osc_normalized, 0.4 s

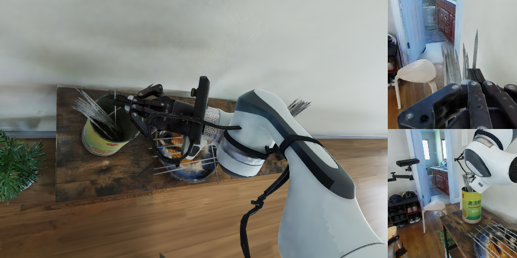R 622 88 293, 30 93 -21, 95 -30 0, 3. Camera 447 197 769, 20 -51 -84, -12 -86 49

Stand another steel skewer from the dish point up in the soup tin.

[0.004, 0.001, 0.001, 0.004, -0.003, -0.003, 0.57]
